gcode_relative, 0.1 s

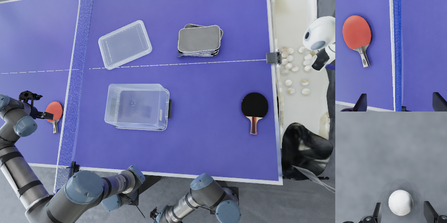R -345 203 48, 0 0 -100, 87 -50 -1, 62. L 429 679 1097, -5 26 -97, 0 -97 -26, 87. Camera 306 -200 1943, 18 21 -96, 4 -98 -20

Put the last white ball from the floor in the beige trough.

T1 G91 G1 X-0.2 Y0.1 Z-5.0 A0.0 B0.0 C0.0 S61.8
T2 G91 G1 X0.0 Y0.0 Z0.0 A0.0 B0.0 C0.0 S87.6
